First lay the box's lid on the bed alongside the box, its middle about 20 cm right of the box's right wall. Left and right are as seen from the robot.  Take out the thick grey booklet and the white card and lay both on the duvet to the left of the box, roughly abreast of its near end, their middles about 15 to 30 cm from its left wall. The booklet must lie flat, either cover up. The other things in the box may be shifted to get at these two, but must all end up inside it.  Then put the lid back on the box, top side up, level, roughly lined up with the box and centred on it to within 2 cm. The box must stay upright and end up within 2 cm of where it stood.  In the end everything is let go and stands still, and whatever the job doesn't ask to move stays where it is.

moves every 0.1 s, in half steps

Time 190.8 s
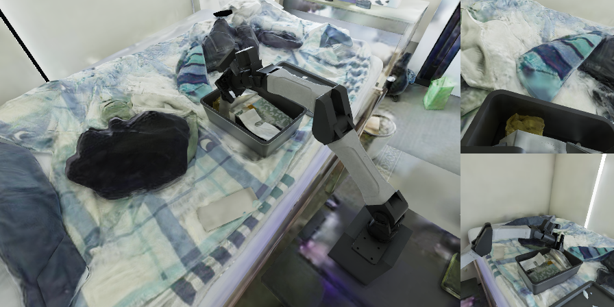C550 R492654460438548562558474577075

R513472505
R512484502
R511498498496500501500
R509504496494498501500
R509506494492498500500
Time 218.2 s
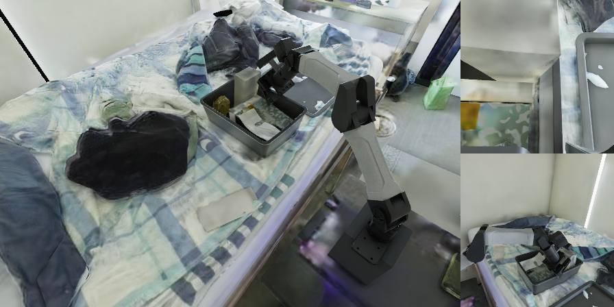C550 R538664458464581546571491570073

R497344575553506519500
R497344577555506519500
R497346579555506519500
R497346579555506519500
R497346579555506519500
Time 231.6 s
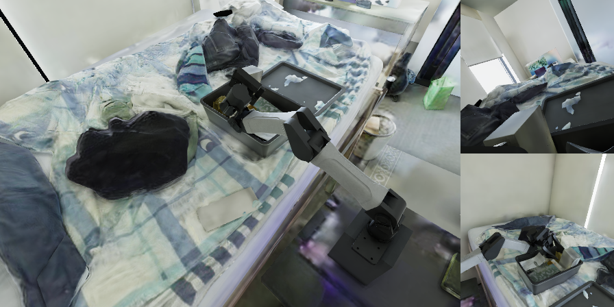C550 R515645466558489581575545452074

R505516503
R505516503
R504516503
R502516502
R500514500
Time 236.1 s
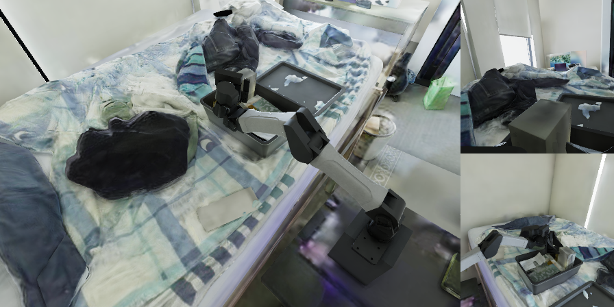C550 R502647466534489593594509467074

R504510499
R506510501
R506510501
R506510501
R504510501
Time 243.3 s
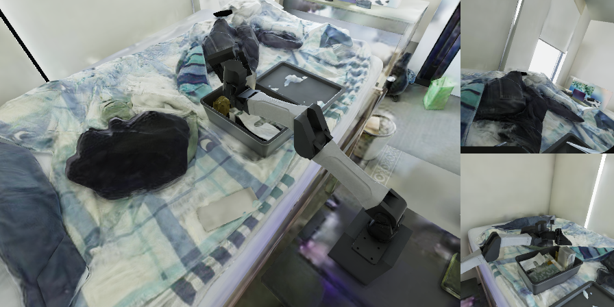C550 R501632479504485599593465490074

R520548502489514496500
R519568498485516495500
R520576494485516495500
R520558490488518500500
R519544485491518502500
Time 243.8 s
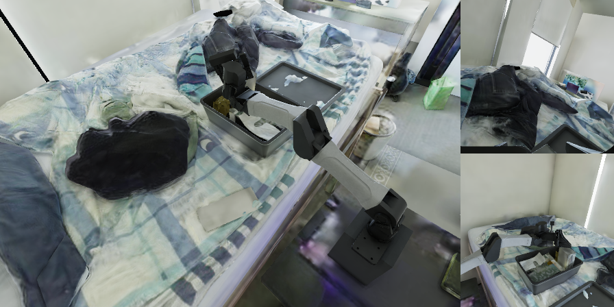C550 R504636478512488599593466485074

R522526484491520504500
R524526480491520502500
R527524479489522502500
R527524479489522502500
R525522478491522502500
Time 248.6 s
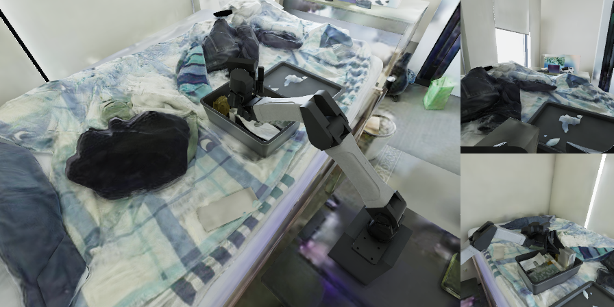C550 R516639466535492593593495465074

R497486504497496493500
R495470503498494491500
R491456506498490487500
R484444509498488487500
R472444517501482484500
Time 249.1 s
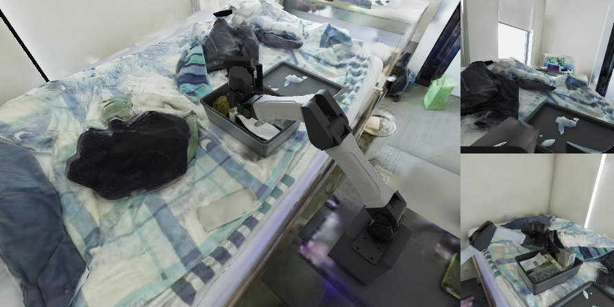C550 R516638466533494594593484466074

R462442525505478483500
R450444535510474482500
R439446541513470484500
R437448542513468484500
R435454540513466484500
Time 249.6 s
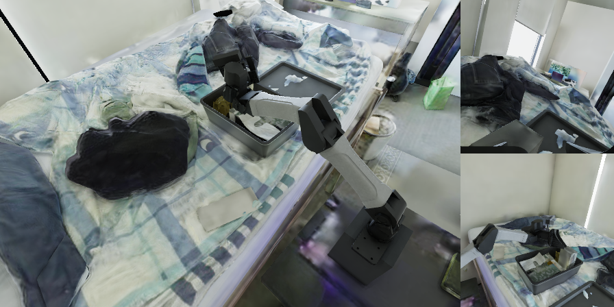C550 R512635469525492597590465474074

R442460535514468489500
R447466530516470493500
R452470527517472497500
R456468526518474502500
R461474521515478505500
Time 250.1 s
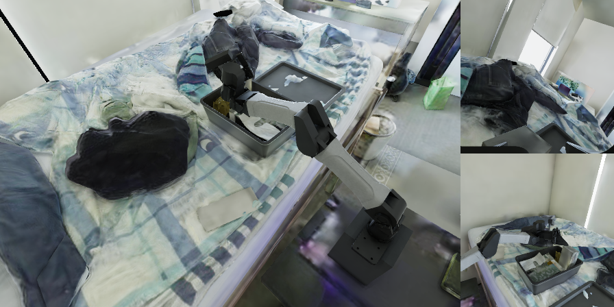C550 R505634474512489599587453484073

R466480518515480507500
R471486513514484511500
R476490509512486513500
R478496508511490514500
R478502508511490514500
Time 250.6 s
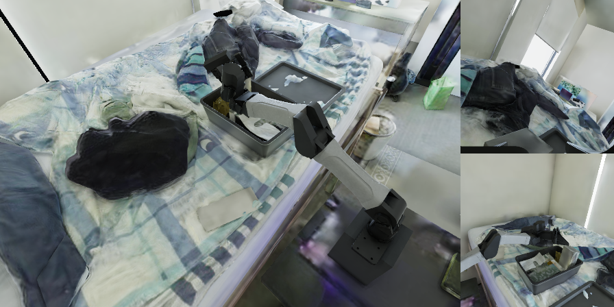C550 R504634475509487599586451486073

R480510508509492514500
R480518506507492514500
R480526506506494511500
R483534505504496511500
R485540505504496509500
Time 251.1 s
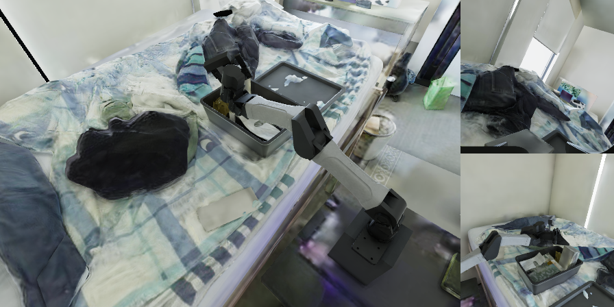C550 R503634476509484598588454485073

R487544506500496508500
R489548506499496506500
R489554506
R489560506497498504500
R489564504
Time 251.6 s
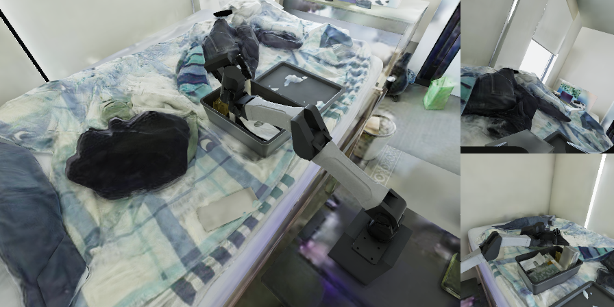C550 R503634476509482598588456484073

R491562504
R493562505
R493562505494500501500
R491562504494500501500
R491562504492500500500
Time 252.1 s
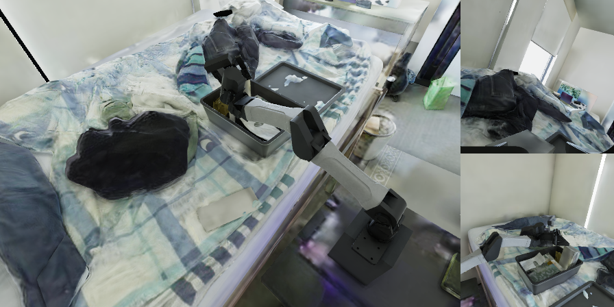C550 R503635476510481598589458483073

R493562505492500498500
R495560505492498498500
R495560505492498498500
R493560505492498498500
R491560502492498498500
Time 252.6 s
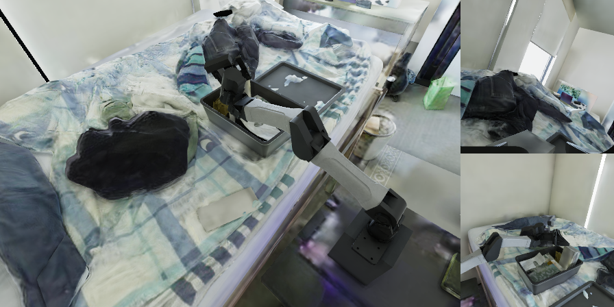C550 R502635476510480598589459483073

R491560502490498498500
R493558505492498498500
R493560505490498498500
R493560505490498498500
R493558503492498498500
R493558503492498498500
R500500500500500500500
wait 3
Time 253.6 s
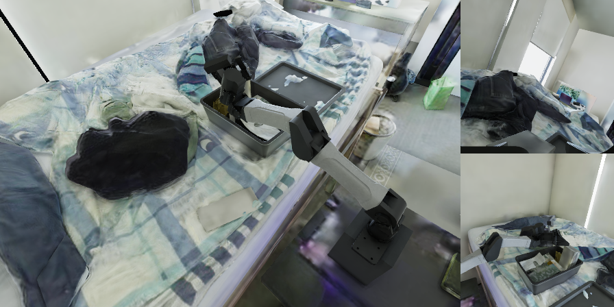C550 R502635476510480597589458482073

hold
hold
R498500500501500504500
R500498500
R500494500503500505500
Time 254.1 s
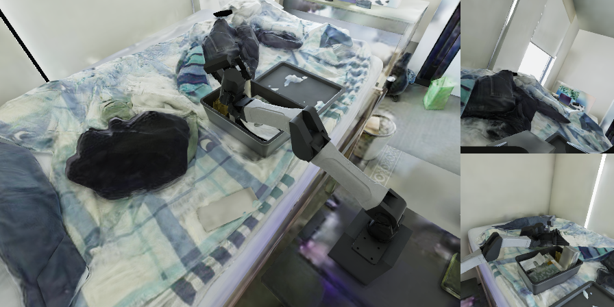C550 R502635476510480597588457482073

R502490500505500505500
R502486498507500505500
R502482498509500508500
R504478499510500510500
R504472499512500511500
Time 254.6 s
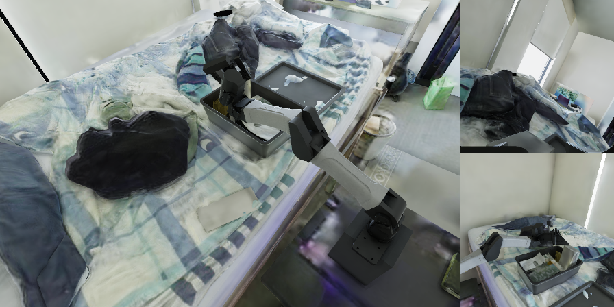C550 R502634475510479597587455481073

R506468499512502511500
R508464500514502513500
R508464500513500515500
R508466500515500517500
R508466502515500519500
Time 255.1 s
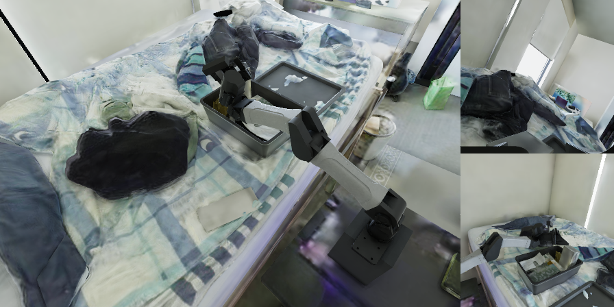C550 R503634475509478597586452481073

R506466501513500519500
R506466501513500519500
R506466501513500519500
R506466501513500519500
R506466501513500517500
R506468501511500516500
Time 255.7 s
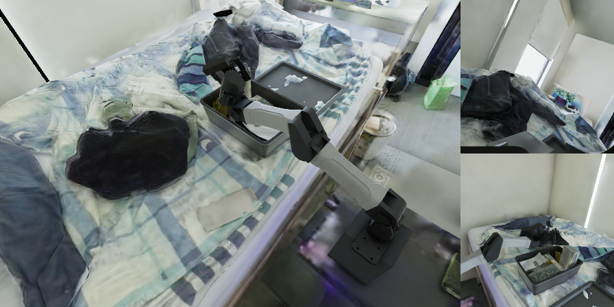C550 R503634475511477597587454480073

R504466501511498514500
R504466501510498512500
R502468500509498508500
R496472497507496505500
R491474494505496505500
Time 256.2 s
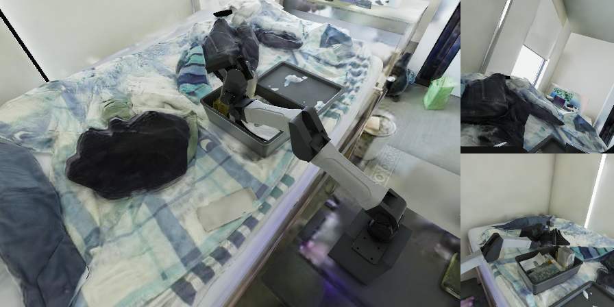C550 R505632476514475596588459477073

R489482494504496503500
R491484496
R493486496
R494490499
R496494499
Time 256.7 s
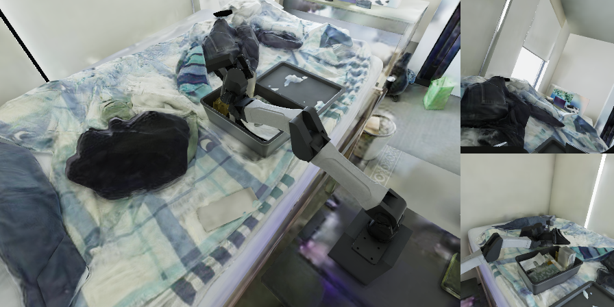C550 R505631476514474596589460477073

R496494499
R496496497
R498496498
R498496498
R498496498
R498496498
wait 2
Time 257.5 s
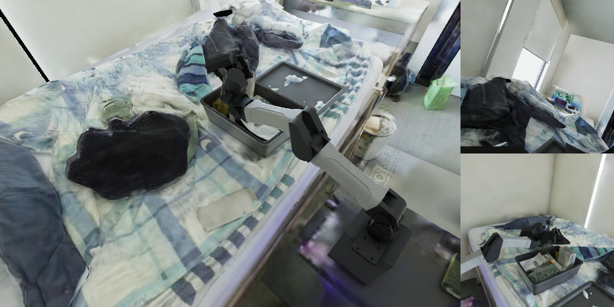C550 R504631476513474596589460477073

hold
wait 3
R500498502498498500500
R495498503498496498500
R491500504496492497500
R489502506494490499500
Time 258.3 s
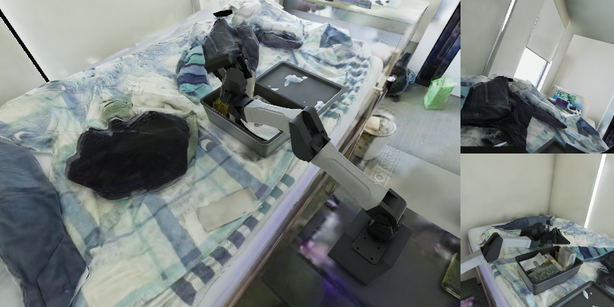C550 R503631476510475596589458480073

R487502506492490498500
R487502506492490498500
R491506506492492498500
R493508507494494501500
R497510505494496501500
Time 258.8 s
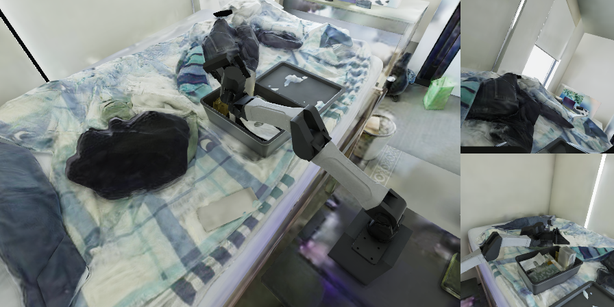C550 R501633476505480598588455486073

R499508504
R501508504497500504500
R503510505
R503516505497502504500
R505522503
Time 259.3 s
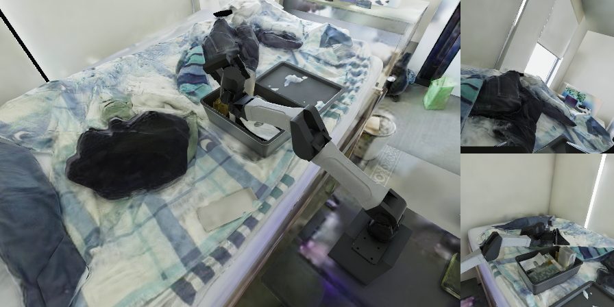C550 R500635476504482598589455488073

R504530503495504503500
R505538503495506503500
R507542504496506501500
R507546504496506501500
R507550505496506501500
R507556504496506501500
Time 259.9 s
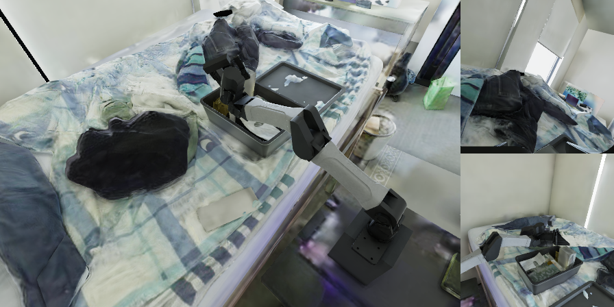C550 R500635476504482598589456488073

R507560504494508501500
R507566504494508499500
R505566505494506499500
R505564505494506499500
R503564505494506499500
R503564505494506499500
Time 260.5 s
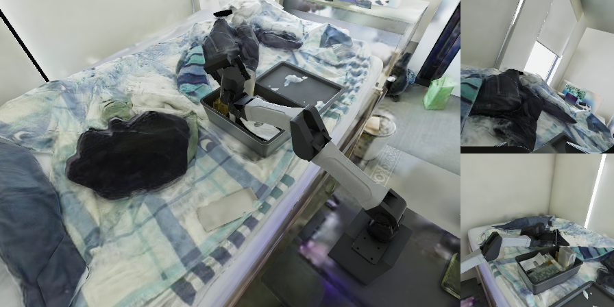C550 R501636476506483598589457487073

R503564505494504499500
R503560505494504499500
R503552505
R504538503
R504516503
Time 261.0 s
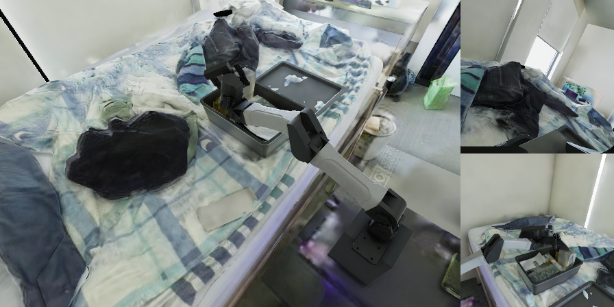C550 R501643476507485599589456487074

R504504501
R502506500
R502506500
R500506500
R500506500
R500506500
R502506500
R500506500
R500506500
R500506500
R504504499498504498500
R509504498498506498500
R515504495498510498500
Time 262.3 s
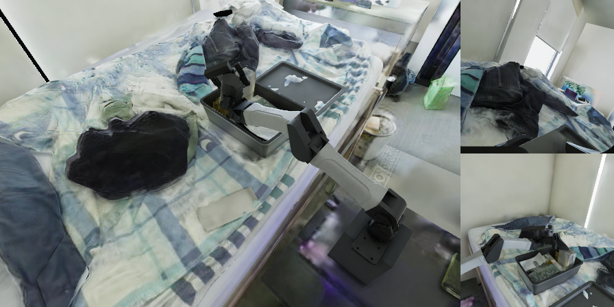C550 R501643476508485598589457486074

R522504494496514497500
R520504490496516497500
R521502486496516497500
R522502482495518497500
R524504482495520497500
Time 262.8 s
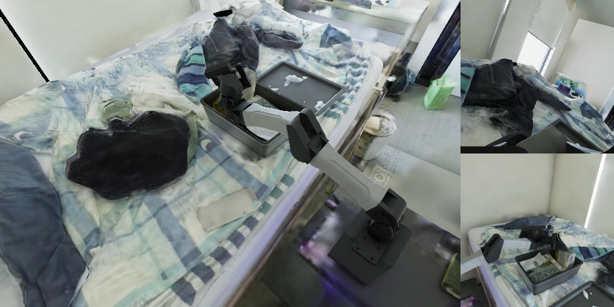C550 R503643475515485598589459480074

R526504481493520496500
R527504479493520496500
R524504484493516495500
R524504482491516494500
R524504480489518492500
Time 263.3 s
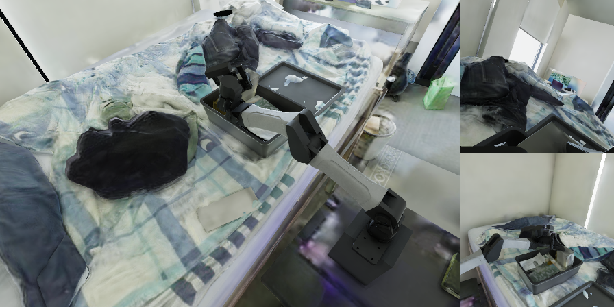C550 R506643472522485596588460474074

R522502482489516492500
R522502482489518492500
R522502480489518492500
R522500482489516492500
R517500487491512492500
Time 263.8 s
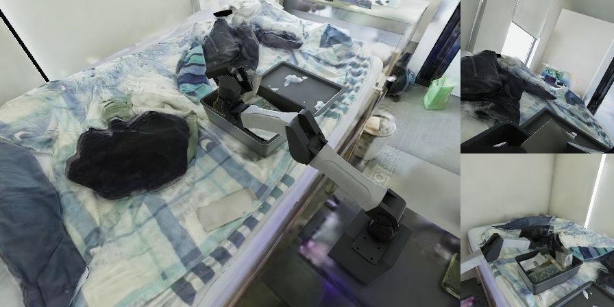C550 R508644470529487595586460468075

R514498491491508492500
R512498492491508492500
R512498492491506492500
R512498492491506492500
R511498494491506492500
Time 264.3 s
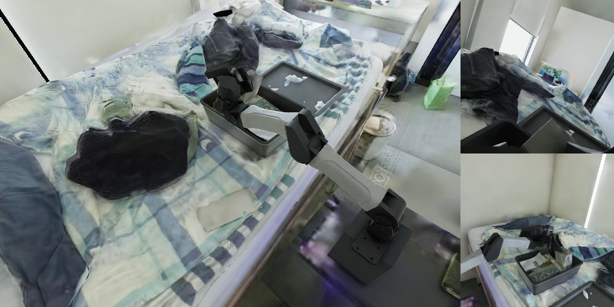C550 R508644469530488594585458467075

R509498496493504495500
R507496497496502497500
R504496499
R502496498
R502496498
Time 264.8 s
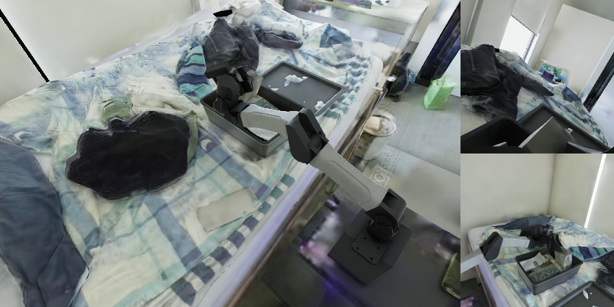C550 R508644469530489595584457468075

R502496498
R502496498
R502496498
R502496498
R502496500
R502496500
R502496500
R504494499500504500500
R505492495
R509490494502508500500
R512488490504510503500
R516486489505512505500
R518484489507514507500
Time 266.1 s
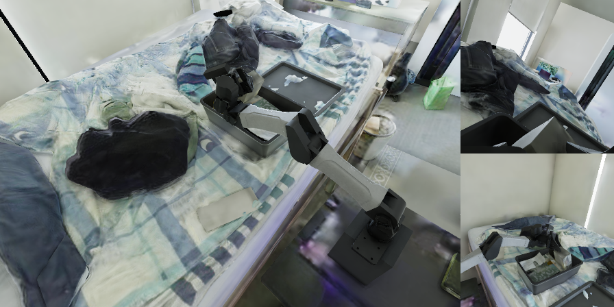C550 R509644466534490594582454465075

R518486491506514509500
R518486491506512511500
R518488491508512512500
R516488491508512512500
R513488494508508512500
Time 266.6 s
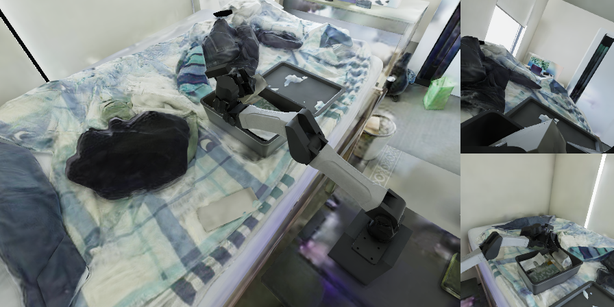C550 R512643464542490590579456458075

R506488499508504510500
R501488504508500510500
R499486506509498508500
R497486505509496508500
R497486505509496508500
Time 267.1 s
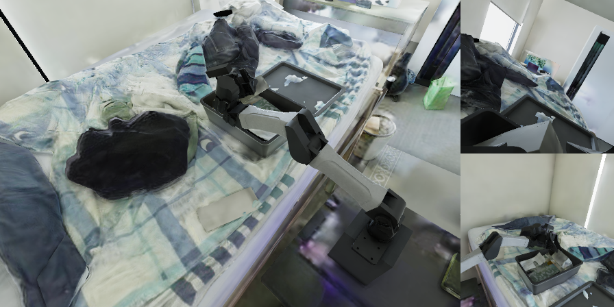C550 R513643463544491589578456456075

R495488507508496510500
R495488507509496508500
R495488507507496507500
R495488507507496507500
R495490507505496505500
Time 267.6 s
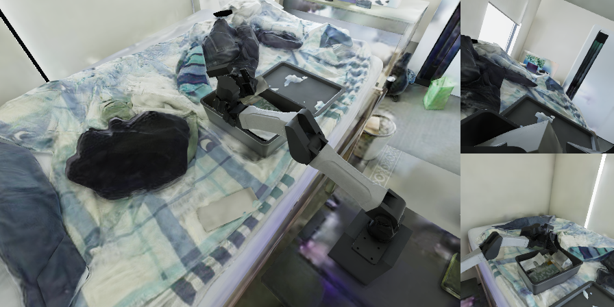C550 R514643463545490589579457455075

R495490507505496505500
R495492505505496505500
R493500505504496503500
R491504502
R491504502
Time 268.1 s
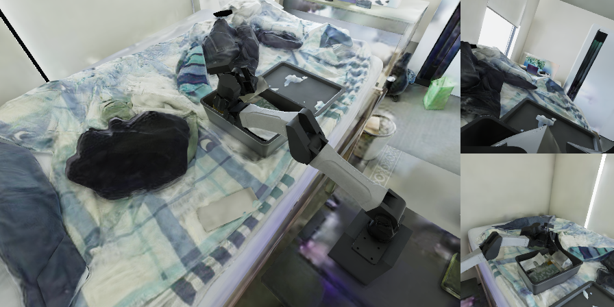C550 R514641464545489589580461455075

R494506501
R494512499
R496516499
R496516499
R498514500
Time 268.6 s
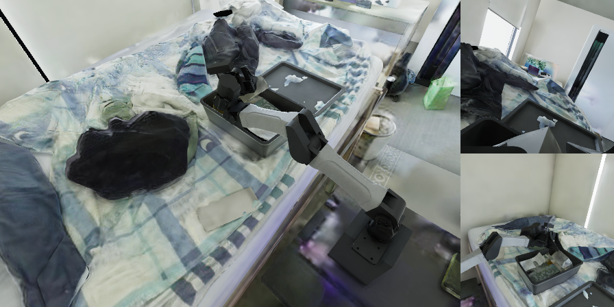C550 R513641464544489589580461455075

R498508498
hold
R500496498
hold
R499492494498498498500
R496488489497496493500
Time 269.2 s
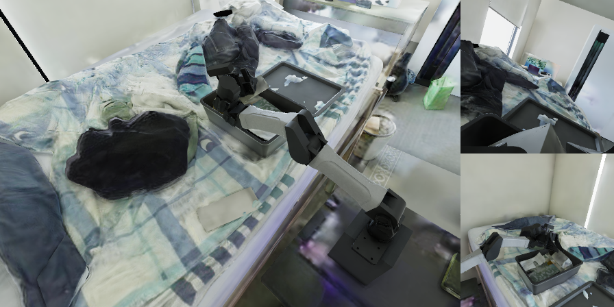C550 R513644464543489589580459456075

R488474477492490488500
R483446462493486484500
R485428452490484480500
R486422448488480477500
R494424458487474473500
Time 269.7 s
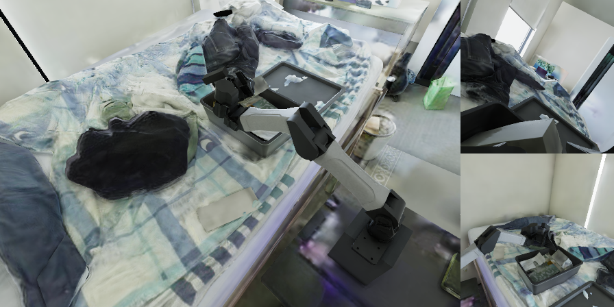C550 R510643458532492594578446469075

R503428466485470471500
R511434474484468466500
R513440478483466464500
R514446480481464462500
R516450481481464462500
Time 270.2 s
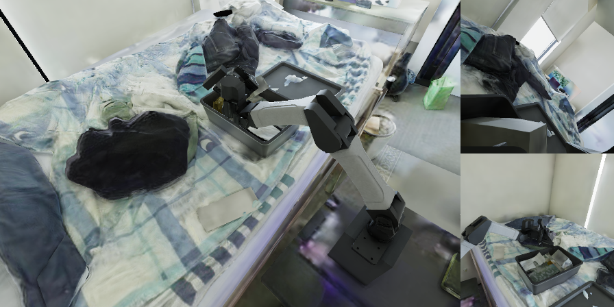C550 R511637452511499599569428492075

R520454482481464462500
R522454482482464460500
R522458484480464459500
R522462484480462459500
R523470488480462457500
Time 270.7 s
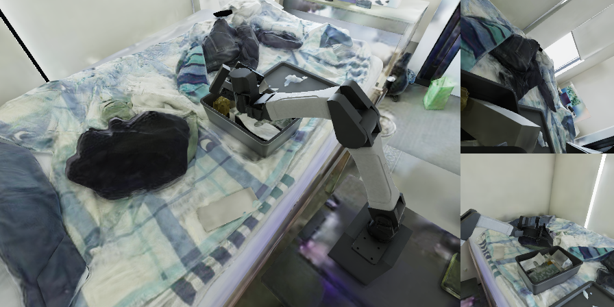C550 R514632449490512599550415515075

R524478491478462457500
R524484494478462455500
R525490497478462455500
R525492495478462455500
R526492493476462455500
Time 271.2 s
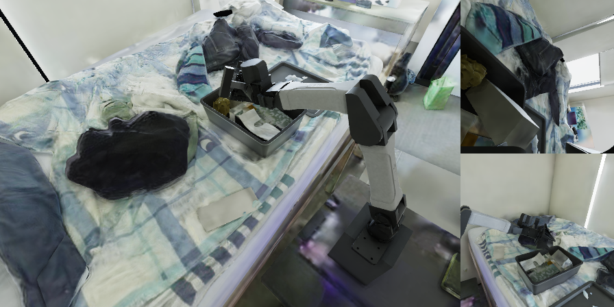C550 R517633450474529592523409535075

R526490491476460455500
R524482491478460455500
R522468492482460460500
R522460492483460462500
R520460490483458462500
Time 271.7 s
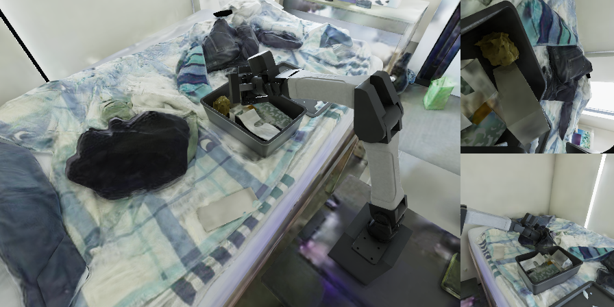C550 R521636451466551579491415551075

R522464490483458460500
R513482494482460460500
R504504499480460459500
R493530505481466462500
R491558504480472466500
